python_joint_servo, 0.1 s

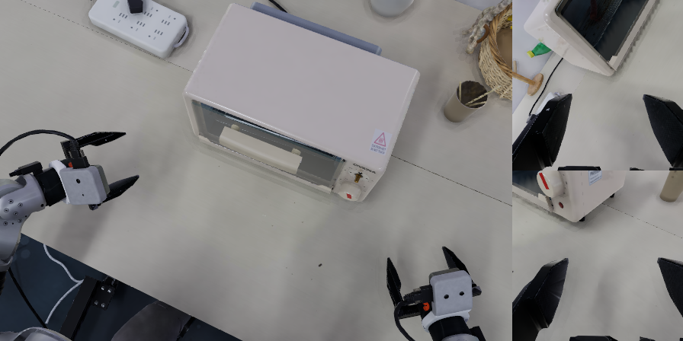R joints -17 -45 -11 1 20 25 48, 343 -218 69, 75 55 -38, 61 -79 6, 82. L joints 14 49 33 -22 -10 3 -52, 274 242 121, 80 -44 -41, -60 -52 -61, 66. Camera 130 -51 822, 29 14 -95, 45 -89 0
right.servo_j([-0.295, -0.787, -0.201, 0.021, 0.345, 0.434, 0.840])
right.gripper.move(0.082)
left.servo_j([0.253, 0.854, 0.584, -0.375, -0.171, 0.053, -0.901])
left.gripper.move(0.066)

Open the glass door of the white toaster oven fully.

left.servo_j([0.194, 0.835, 0.484, -0.439, -0.034, -0.049, -0.804])
left.gripper.move(0.060)
